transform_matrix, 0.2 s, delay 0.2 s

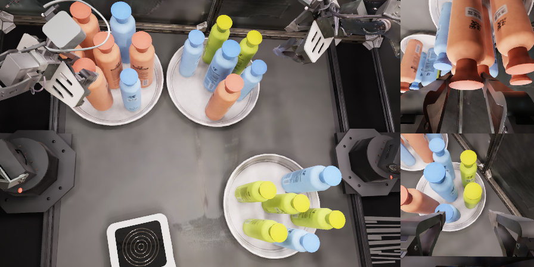R 254 -122 258, 31 46 -83, 83 -56 0, 65. L 177 310 239, 47 -49 -74, 72 69 -1, 38. Camera -109 192 846, 23 -18 -96, -5 -98 17
right matrix: 0.467 0.828 0.311 0.254 0.687 -0.561 0.462 -0.122 0.557 -0.002 -0.831 0.258; gripper: 0.065
left matrix: -0.511 0.722 0.466 0.177 0.529 0.692 -0.492 0.310 -0.678 -0.005 -0.735 0.239; gripper: 0.038

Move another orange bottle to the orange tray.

right matrix: 0.468 0.827 0.311 0.254 0.687 -0.562 0.461 -0.122 0.556 -0.002 -0.831 0.258; gripper: 0.066
left matrix: -0.533 0.717 0.449 0.180 0.550 0.697 -0.460 0.311 -0.643 0.002 -0.766 0.210; gripper: 0.000
